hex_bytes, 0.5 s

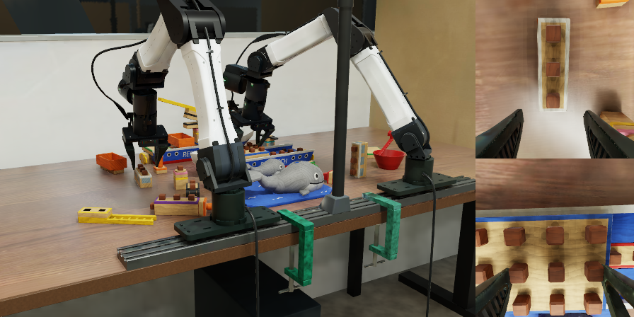R 25 303 1370, -15 96 23, 86 1 52, 77. L -236 313 1214, -9 97 24, 94 0 35, 55. Camera 379, 0 24 97, 100 0 0

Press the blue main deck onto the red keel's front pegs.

7F07FA83E7FC7F27F85418008008008008008006C6
